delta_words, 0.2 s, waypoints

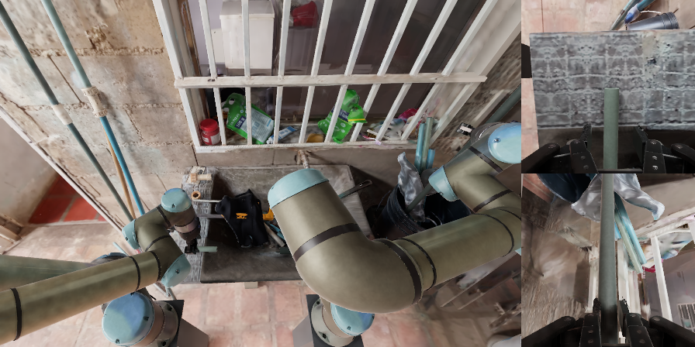R 657 448 533, 54 50 68, -78 0 62, 22. L -238 872 371, 1 100 0, 0 0 100, 50. Camera 1223, 1 77 64, 100 -1 0

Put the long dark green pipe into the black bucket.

R down 72 away 1 tipaway 0 close 22 L right 1 down 25 tipaway 0 open 1
